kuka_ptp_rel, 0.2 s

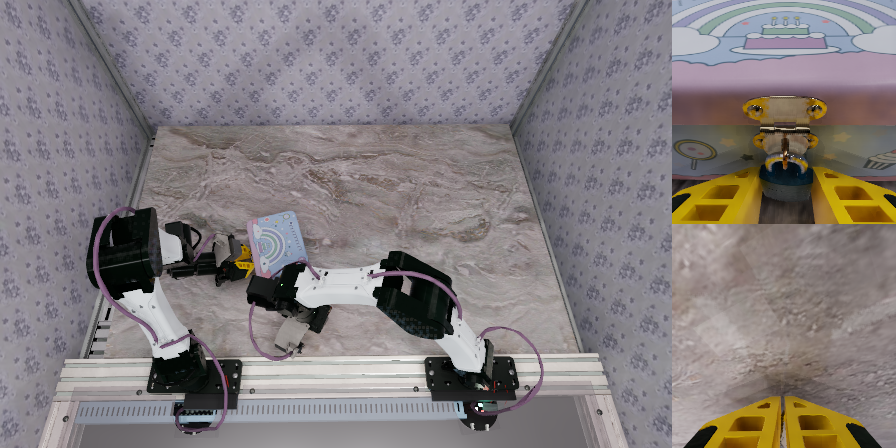R joints 74 122 87 -59 8 -77, 130 50 18, 11 -12 -99, 49 87 -5, 2. L joints 13 110 36 -9 68 83, 280 212 21, 25 -89 -38, -96 -27 0, 25. Camera -160 -1 958, 50 -1 -86, -1 -100 0

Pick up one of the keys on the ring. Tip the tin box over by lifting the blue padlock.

R: PTP_REL {A1 0.09, A2 -0.17, A3 0.40, A4 -0.48, A5 0.21, A6 0.31}
R: GRIP(0.0)
L: GRIP(21.7)
